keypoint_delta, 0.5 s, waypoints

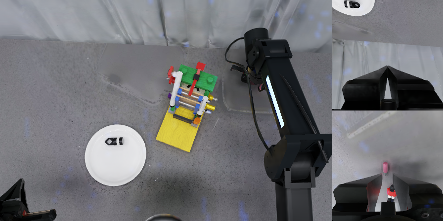R 302 720 324, 36 93 11, -83 26 49, 18. L -281 487 4, -12 59 80, -99 -1 -14, 0. Camera 768, 0 95 31, 100 0 0

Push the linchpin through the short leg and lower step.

R502506498497500496505499492 L500500500496500499504500501
